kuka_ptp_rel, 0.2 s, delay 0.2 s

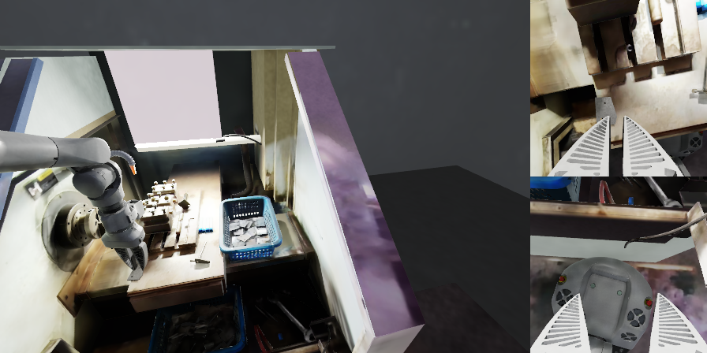R joints -87 5 -23 -119 -11 -73 -7, 200 -62 -207, 20 6 -98, 26 -97 0, 119. L joints -53 53 132 -64 -121 66 8, 515 438 50, 0 1 -100, -1 -100 -1, 20. Base. Camera 52 26 647, 87 0 -50, -1 -100 -1

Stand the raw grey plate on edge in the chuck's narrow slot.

L: GRIP(21.2)
SET_base({forward 0.3, left -1.8, turn_left 1.11})
